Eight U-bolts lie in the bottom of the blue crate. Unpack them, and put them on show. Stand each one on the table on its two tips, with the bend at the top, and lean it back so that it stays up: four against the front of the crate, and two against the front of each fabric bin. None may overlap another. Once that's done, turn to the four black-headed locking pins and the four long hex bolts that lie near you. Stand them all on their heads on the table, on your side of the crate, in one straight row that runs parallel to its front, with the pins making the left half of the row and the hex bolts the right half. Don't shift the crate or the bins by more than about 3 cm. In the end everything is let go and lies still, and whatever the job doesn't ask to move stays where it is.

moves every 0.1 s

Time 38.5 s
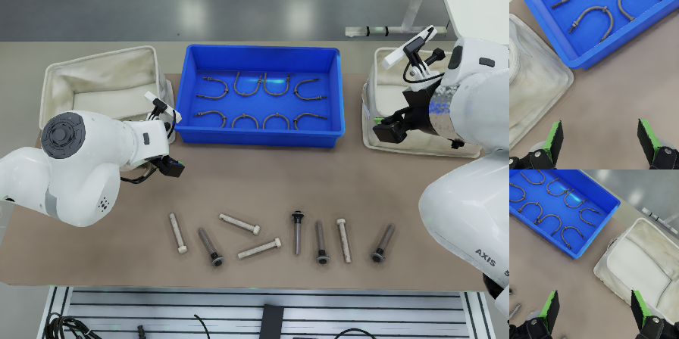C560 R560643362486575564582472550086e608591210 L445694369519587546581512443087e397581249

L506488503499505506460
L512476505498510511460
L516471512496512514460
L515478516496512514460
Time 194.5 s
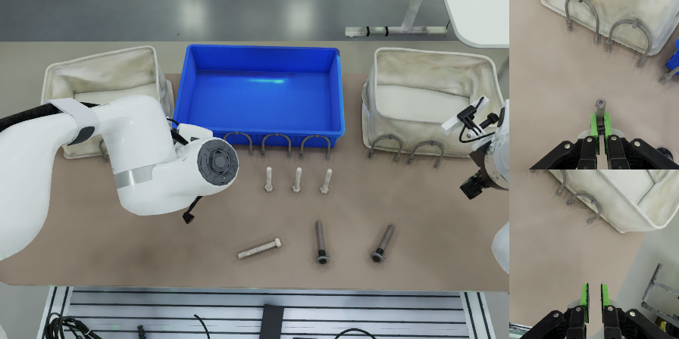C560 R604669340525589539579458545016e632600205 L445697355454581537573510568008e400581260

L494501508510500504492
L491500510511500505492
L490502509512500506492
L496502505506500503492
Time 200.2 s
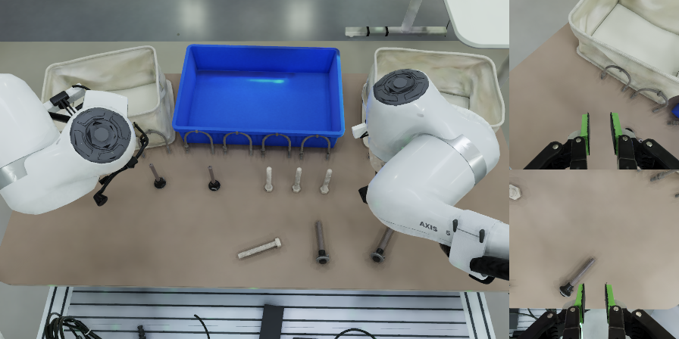C560 R565687334524597497594478524026e610582242 L416670356462582543572497569027e370587236

R467515496490510506500 L471493507491501493500
R468514496489510506500 L471496509491500494500
R467515496489511506500 L472497511491500494500
R466515497489511507500 L472499512491500494500
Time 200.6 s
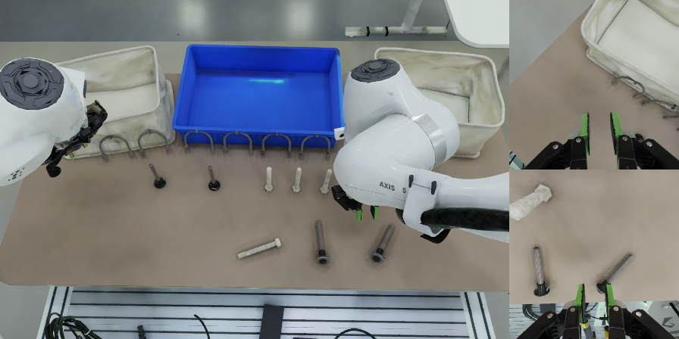C560 R553693331515597481598488513026e602582252 L405669359469589534572499569027e367588235

R467515497489510508500 L473500512490500493500
R481508498493506505500 L484499507494500496500
R483507499494505503500 L496498502
R481507497493506504500 L504499498
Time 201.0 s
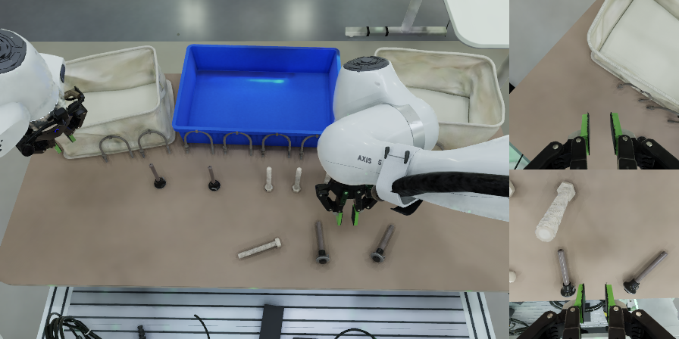C560 R542698330503594467600497502026e596583260 L398669363475593526572500569027e367588237

R479511498493506505500
R488508501496503502500
R491504500
R490503499
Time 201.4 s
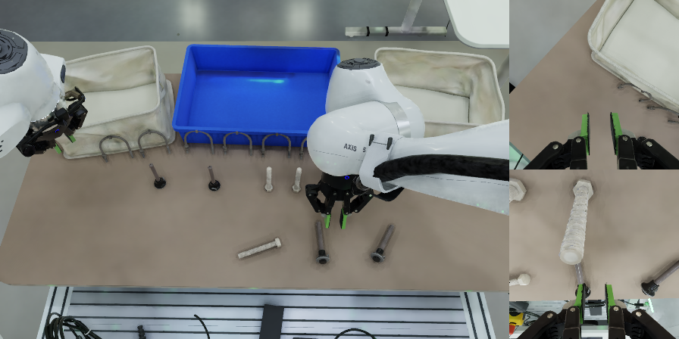C560 R537701329500593463600500498026e592584264 L398669363475593526572500569027e367588237

R489506498
R491506500
R493504500
R493504500
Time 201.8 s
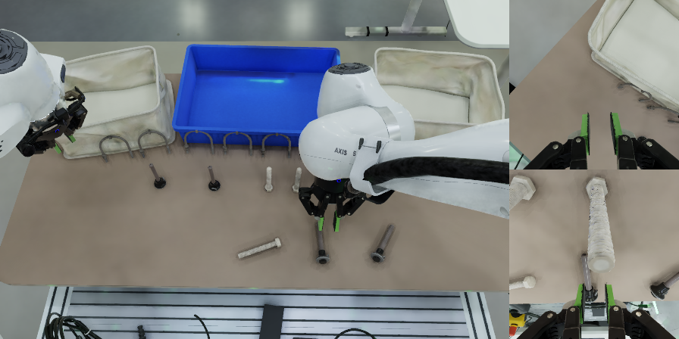C560 R534703329500593462600499498026e591584266 L398669362475593526572500569027e367588237

R492505500
R492505500
R495502500
R498501500
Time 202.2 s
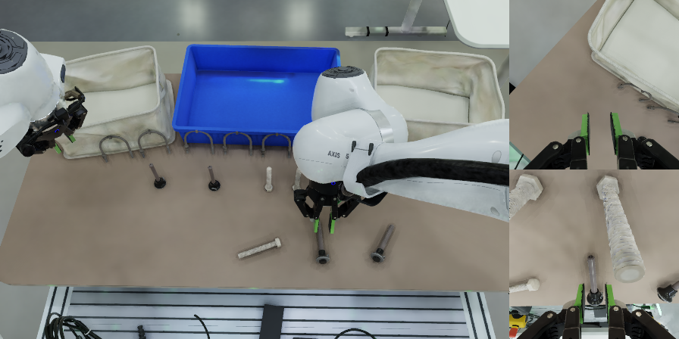C560 R532704329500593462600499498026e590585266 L398669362475593526572500569027e367588237

hold
hold
R499507499500499501500
R498512498500498501500
R498514498
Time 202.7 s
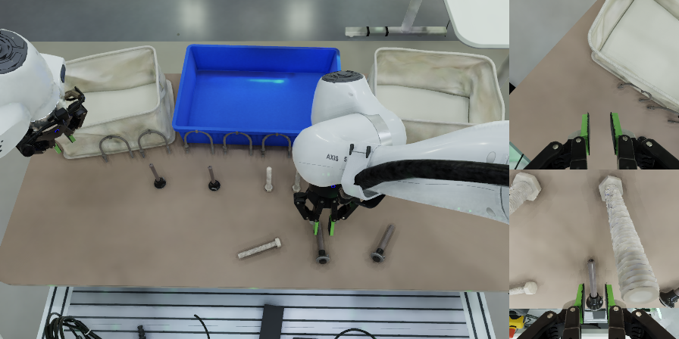C560 R532707328500593462600500500026e589585267 L398669362474593526572500569027e367588237

R497510499500498500500
R498507498
R499507498
R500508498
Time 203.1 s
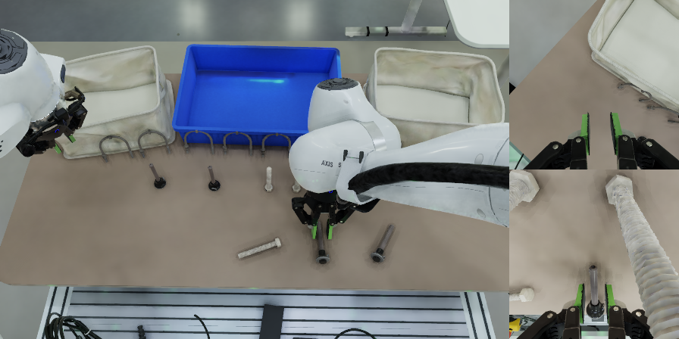C560 R532710327501593462600500501026e588586268 L398669362474593526572500569027e367588237

R499505499
R499504499
R499504500
R499504500500500500473
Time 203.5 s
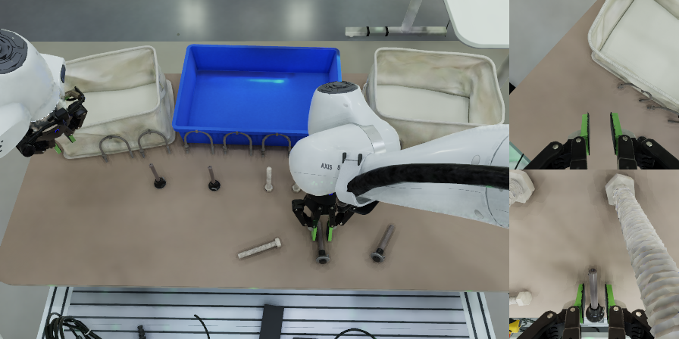C560 R532711327501593462600500501026e587586268 L398669362474593526572500569027e367588237

R499503500500500500473
R499501500500500500476
R499501500500500500486
R499501500500500500491
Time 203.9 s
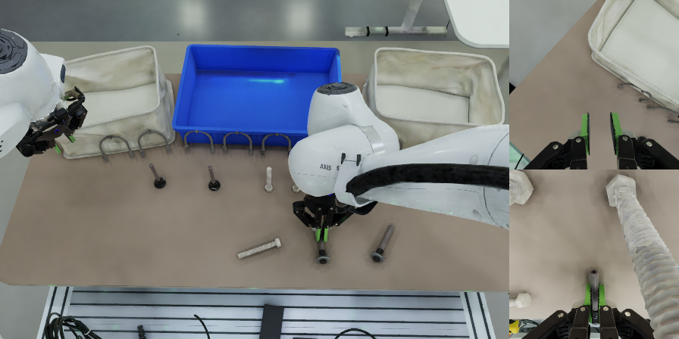C560 R532712327501593462600500501008e587586268 L398669362474593526572500569027e367588237

R499501500500500500492
R499492500500500500492
R499483501
R490475507506500500492
R482475513512500499492
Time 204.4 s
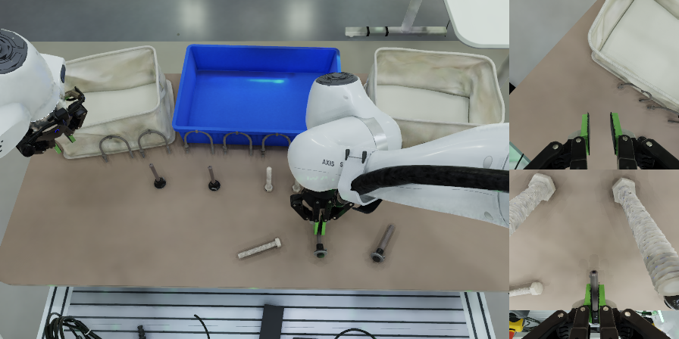C560 R530706328500594465600500501008e589585267 L398669362474593526572500569027e367588237

R474482514517500498492
R473487514518500498492
R473489515519500498492
R473489513519500498492
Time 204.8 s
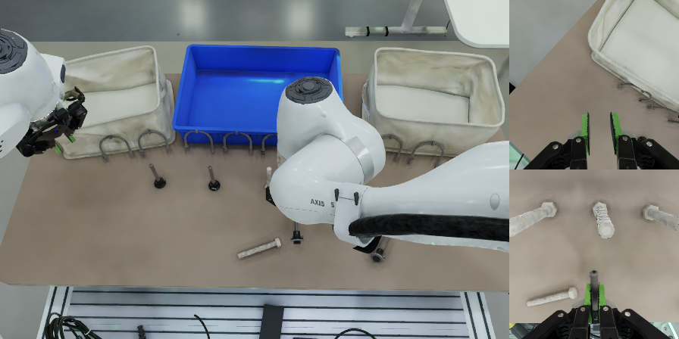C560 R516699335502600494600498501008e590584261 L398669362474593526572500569027e367588237

R471491512520500499492
R471492512520501499492
R471493512520501499492
R470492513520500498492
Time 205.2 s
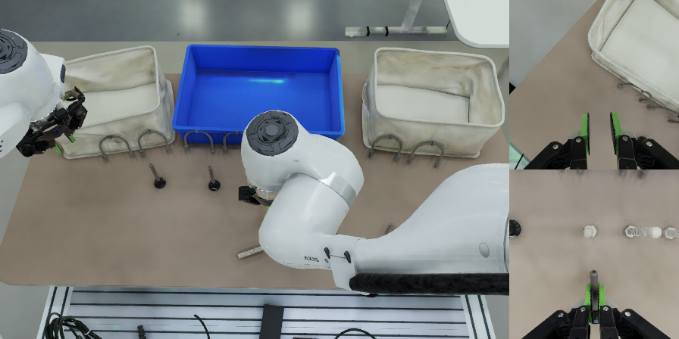C560 R503696340503597522600497500008e588584259 L398669362475593526572500569027e367588237

R468493513520500499492
R468494513520501499492
R469494513520501499492
R468495513520500499492
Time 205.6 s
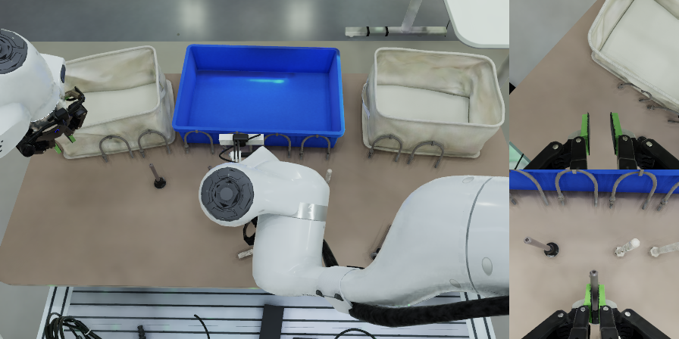C560 R491694343504589545600497499008e583585261 L398669362475593526572500569027e367588237

R467495515520500500492
R468496515521501500492
R468496515521501499492
R467497514521500500492
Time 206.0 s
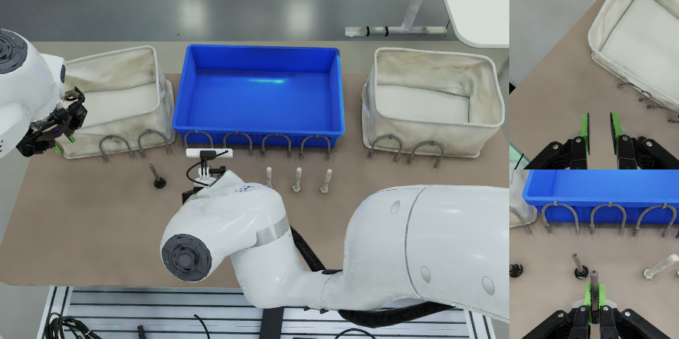C560 R476692349504570572600497498008e571590265 L398669362475593526572500569027e367588237

R467498516520500500492
R468500517520500500492
R481500511512500500492
R484501510511500501492
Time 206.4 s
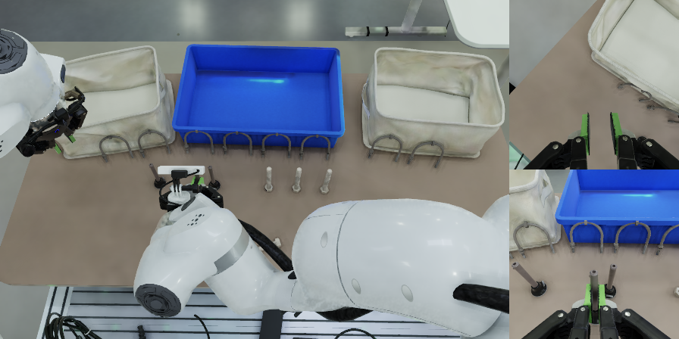C560 R465693353503552585600498498008e559596267 L398669362475593526572500569027e367588237

R486498513512500501492
R480502512513500500492
R487504506507500500492
R493498508506500500492
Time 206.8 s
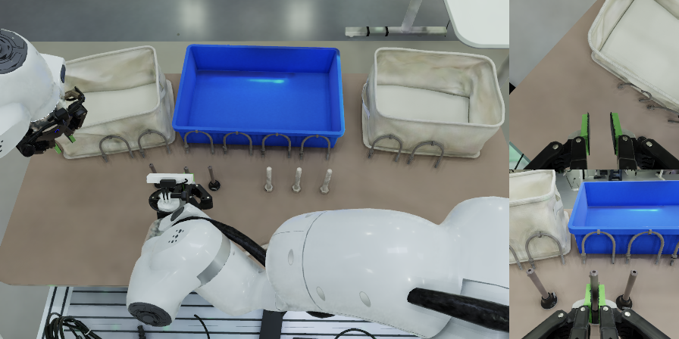C560 R459695356503541591600499498008e553601268 L398669362475593526572500569027e367588237

R495498509507500500492
R492503507507500500492
R492504505506500501492
R495499506505500501492
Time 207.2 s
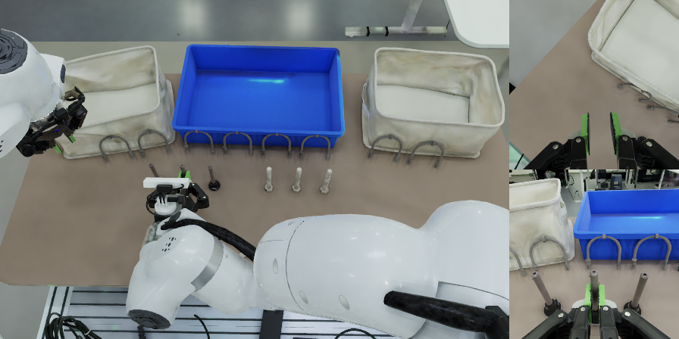C560 R457696358502534594600499498008e549604269 L398669362475593526572500569027e367588237

R496499506505500500492
R494501505505500500492
R494501505505500500492
R496499504503500500492
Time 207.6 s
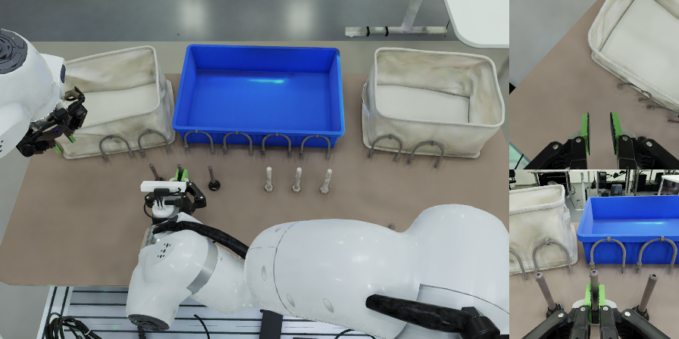C560 R455697360502528596600499498008e546607269 L398669362475593526572500569027e367588237

R499497503
R500496502
R501497501
R501498501
R500498501
R500498501
hold
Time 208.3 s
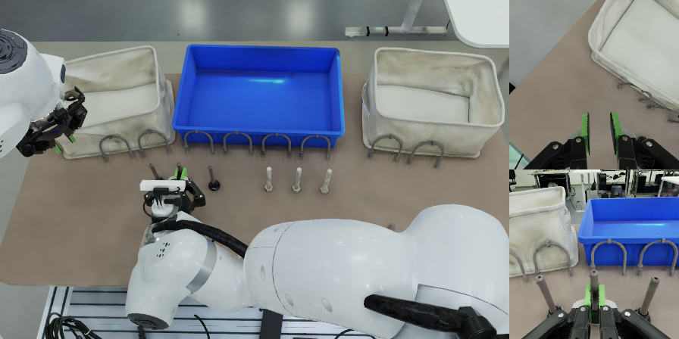C560 R454697361502527596600500498008e546608269 L398669362475593526572500569027e367588237

hold
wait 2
R501503501499500500492
R501506502497500501492
R501507501497500501492
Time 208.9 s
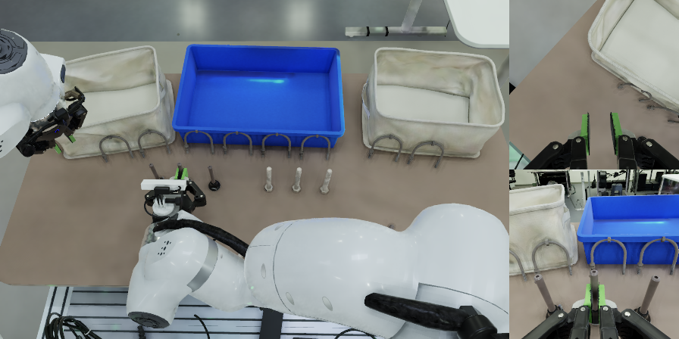C560 R455698361502529596600500498008e546608269 L398669362475593526572500569027e367588237

R500506501
R500505499
R499505500
R499504501
